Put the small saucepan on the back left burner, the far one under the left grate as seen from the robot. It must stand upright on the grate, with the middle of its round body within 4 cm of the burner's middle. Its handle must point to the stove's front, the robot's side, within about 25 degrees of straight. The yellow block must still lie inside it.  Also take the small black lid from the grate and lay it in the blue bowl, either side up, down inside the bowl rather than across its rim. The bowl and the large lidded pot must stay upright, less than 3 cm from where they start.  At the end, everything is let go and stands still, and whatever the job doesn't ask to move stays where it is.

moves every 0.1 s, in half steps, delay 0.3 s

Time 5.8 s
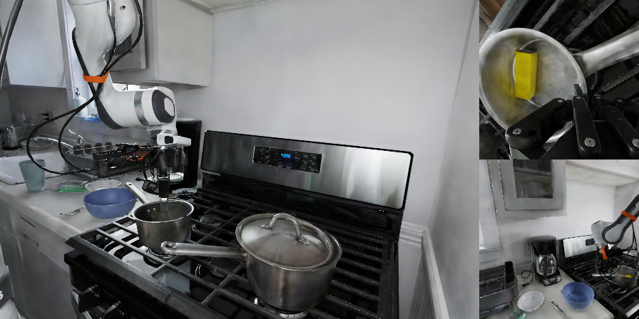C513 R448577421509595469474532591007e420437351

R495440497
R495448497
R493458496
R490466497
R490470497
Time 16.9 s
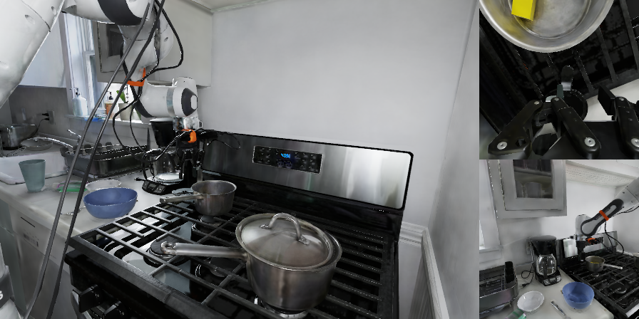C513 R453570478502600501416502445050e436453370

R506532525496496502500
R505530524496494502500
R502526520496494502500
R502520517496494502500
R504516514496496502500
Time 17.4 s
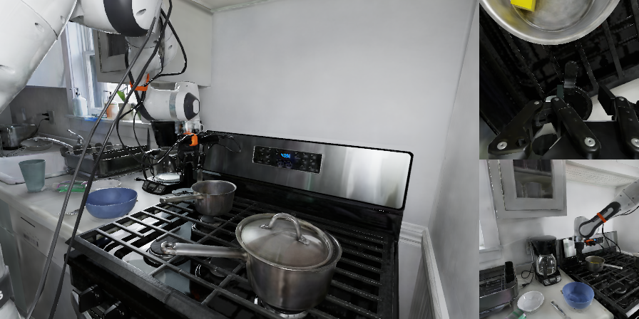C513 R454573480501600501416502445050e437456372

R505514512
R503514511
R501516510496496502500
R501516510
R499512509
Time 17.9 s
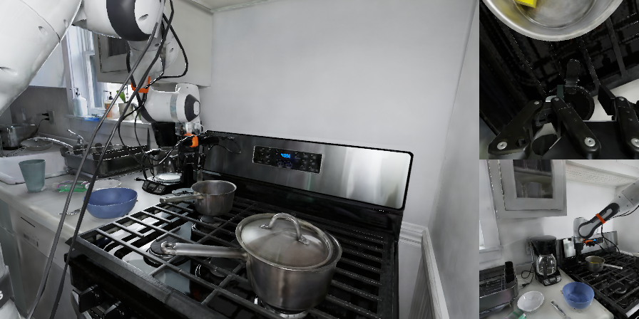C513 R454573481501600501416501445050e437457374

R501506505
hold
hold
R498494496
R498496496
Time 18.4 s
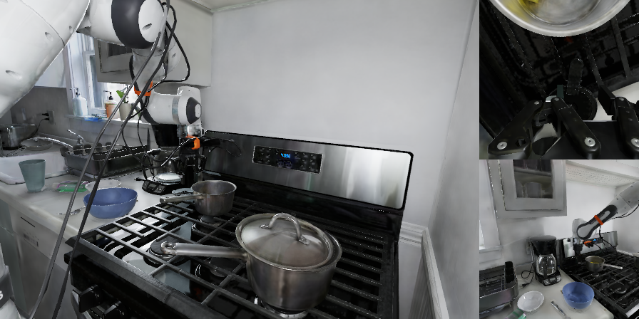C513 R454576483500600499417500444050e438459376

R496496495
R496496495
R496496495
R496496495
R498496496
R498496496
R499498495
R499498495
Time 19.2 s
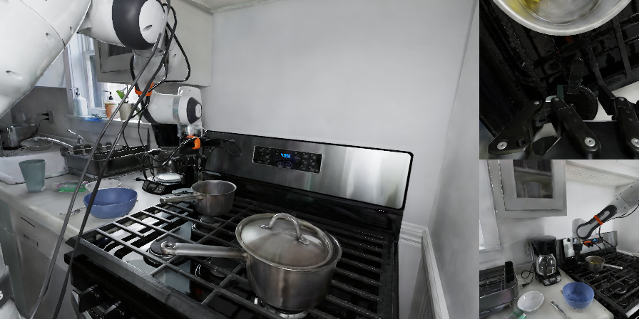C513 R454576483500600499417500444050e438459376

R499500495
R499500495
hold
hold
hold
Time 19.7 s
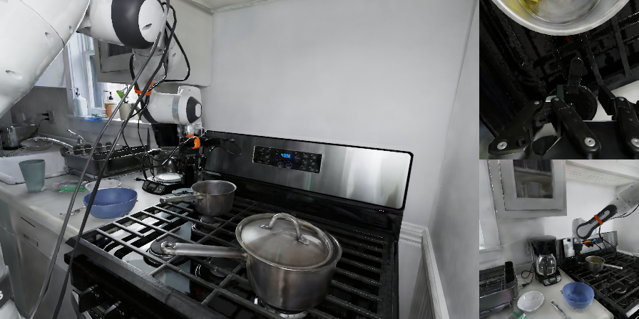C513 R454575483500600499417499444050e438459376

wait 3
R504512500502504501500
R506526497502508501500
R509550496502516501500
R511572497503522499500
R507578504503520499500
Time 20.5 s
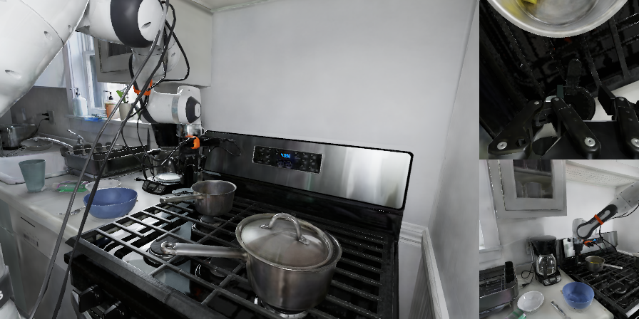C513 R454576482500600499417499444050e438459376

R503578511503514499500
R500560516503508499500
R498544520504506498500
R500528521504504498500
R501520522503504495500
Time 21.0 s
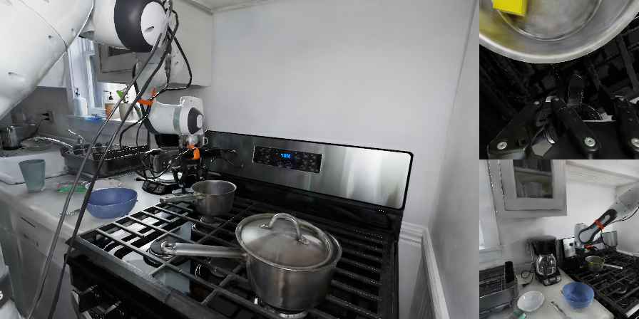C513 R456586479498600498413498451050e439461377

R502516520503504495460
R502516520503504495460
R505516519503504495460
R505516519502504497462
R504516516502502497472
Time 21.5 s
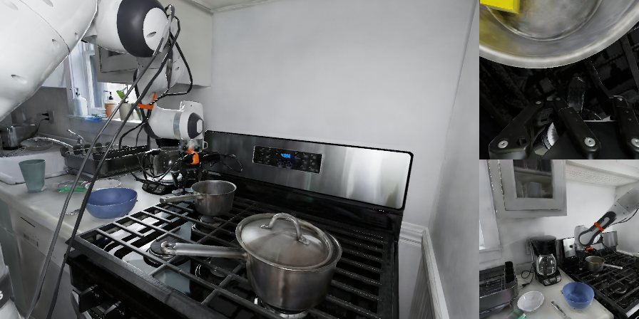C513 R455588479498600498413498451038e440463378

R503512515501502498477
R503500511501500498477
R501486505500500500477
R496456500
R489430496
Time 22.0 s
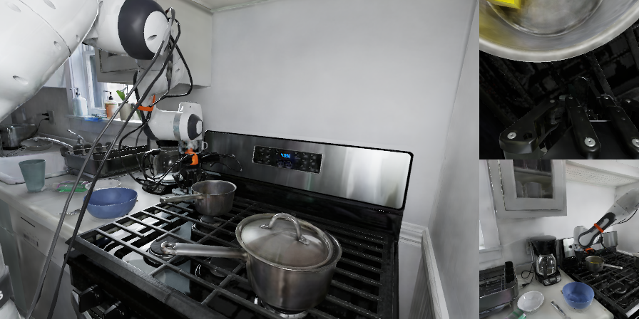C513 R455589481500600500412500453022e439464379

R481416489
R473410479
R473428475
R478450471
R483470469495500504490
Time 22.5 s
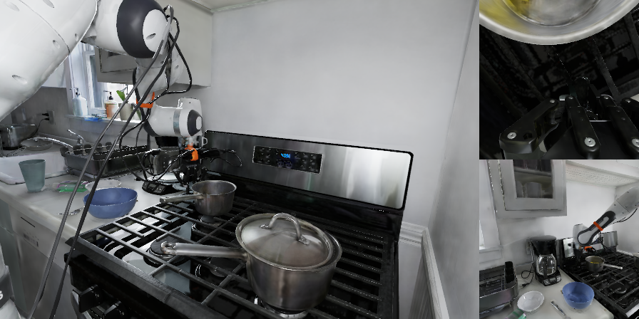C513 R455583484502600501412502452022e438462378

R486482469495500504490
R486484469495500504490
R488482472
R493482480
R497486489
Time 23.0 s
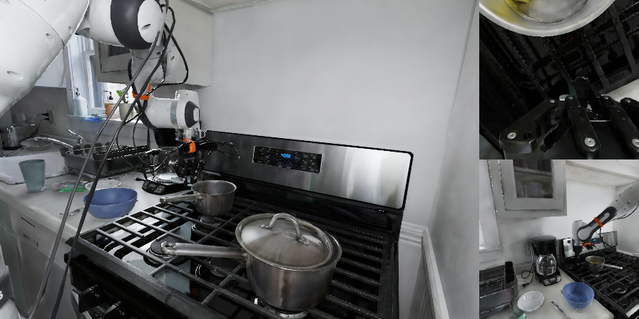C513 R453579483501600501412501453022e437459376

R500494496
hold
R501506503
R501506505
R500504507
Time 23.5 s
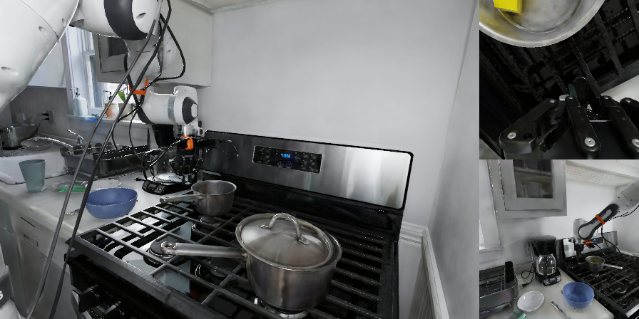C513 R452576480501600499412500453022e436456374

R499504509
R499504509
R500504507
R500504507
R500504507
R488502500
R475500492
R450498478
R429496463
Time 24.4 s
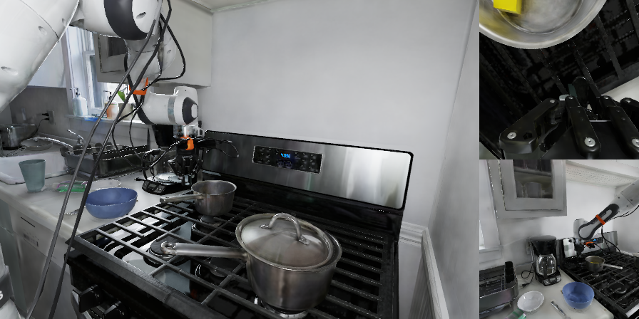C513 R452576479500600499412500452022e436456374

R424492451
R421484442500504496490
R420480435500506496490
R419478432501506494490
R418480431501506494490
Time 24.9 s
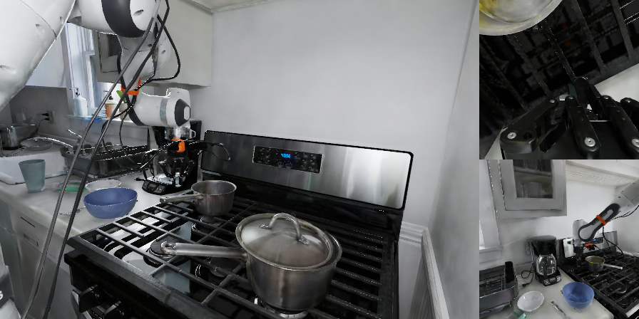C513 R440578476498600499413497450022e433454372

R419480429501506494490
R419480429503506495490
R420480430503506495490
R420482430503506495490
R422482431502506492490
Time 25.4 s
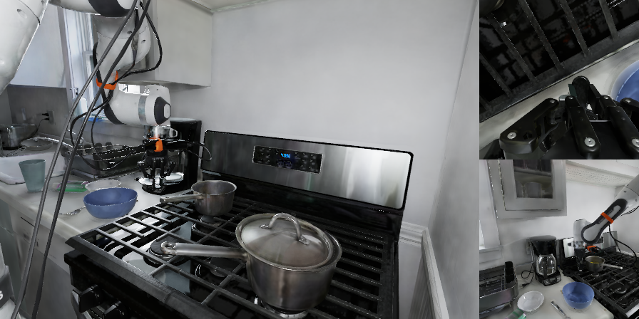C513 R424576468497600498413497450022e427448367

R422482431502506492490
R422482431504506493490
R425482435503506495490
R431498436503506495490
R436514439504506493490
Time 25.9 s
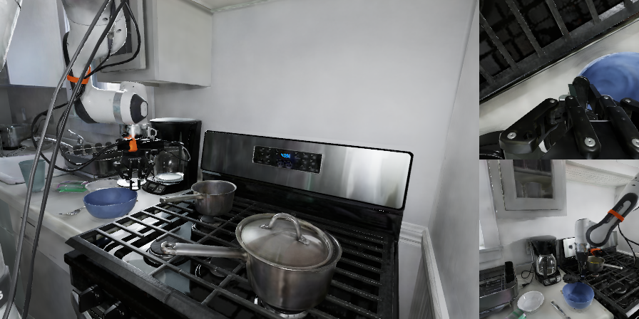C513 R407575458497600498413497450022e420442362

R454520452504506493490
R474534466503506495490
R496540479503504495490
R508544491504504493490
R511538497503504495490
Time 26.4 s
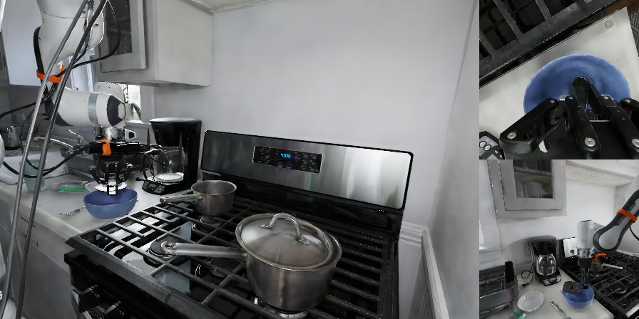C513 R394578449497600498413497451022e415440360

R508536498503504495490
R506532501503504495490
R506528501503502495490
R505526503503502495490
R505522503503502495490
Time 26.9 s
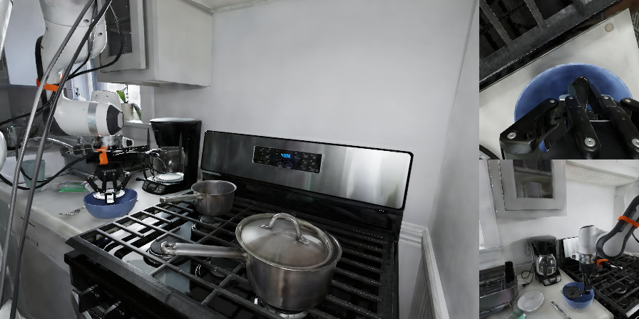C513 R395584448498600498413497452022e416442362

R507520504503504495490
R506520506503504495490
R506518506505502496490
R503514506505502496515
R503508506503502495515
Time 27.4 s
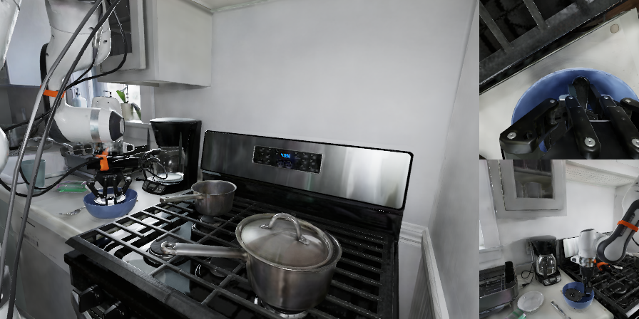C513 R395588448498600498413497452022e417444365

R504504505503502495515
R504502505503502495515
R504500505503504495506
R502500504
hold
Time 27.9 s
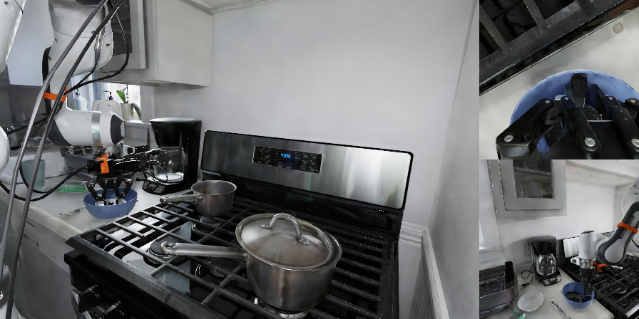C513 R395590448498600499413498451038e418444366

hold
hold
hold
hold
hold
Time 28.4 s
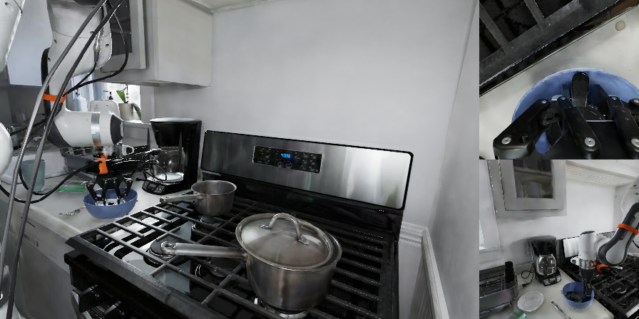C513 R395590449500600500412500453037e417444366

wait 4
R501482498
R501466498
R501426498
R499390495
R502364489497498501540
R504352486496496500540
R504370481496496500540
R503390479496496500539
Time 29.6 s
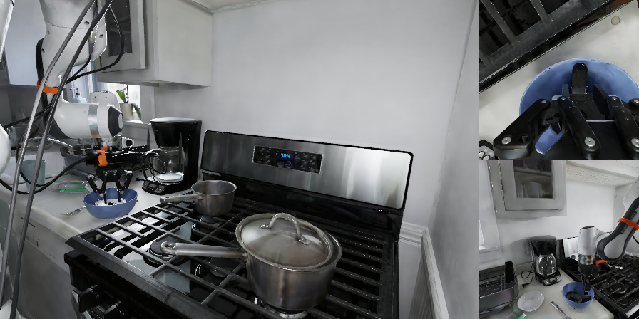C513 R395579451500600501411501454040e414441360

R502434478495496501530
R500466479494496503521
R500490484495496504512
R499500486494496506500
R499502486494496506500
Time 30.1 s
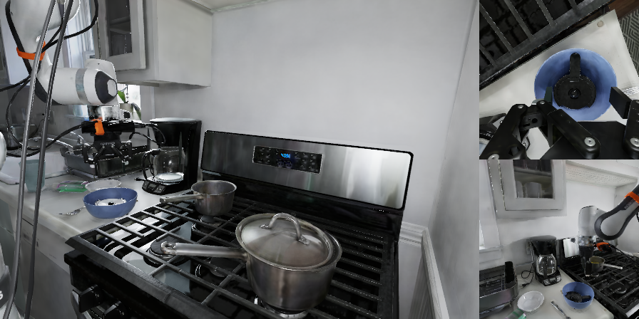C513 R396560450502600502411503454085e408435347

R496502486494496506500
R497502489495498504500
R498500492
R498500496
hold
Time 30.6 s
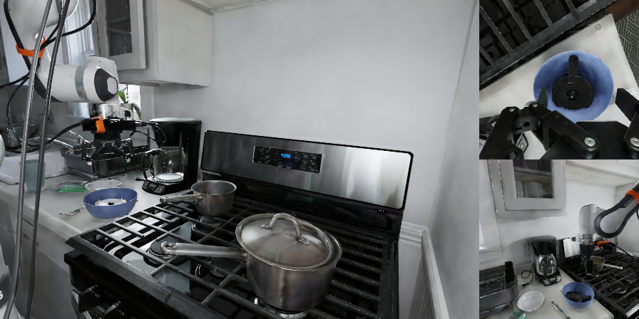C513 R396560449500600500412500453088e408434346

hold
hold
hold
hold
hold
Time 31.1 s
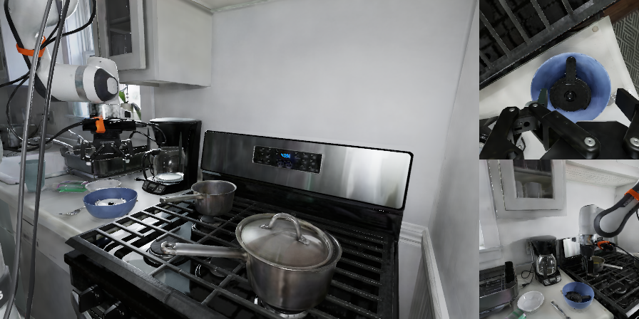C513 R396560449499600499412499453088e408434346

hold
hold
hold
hold
hold
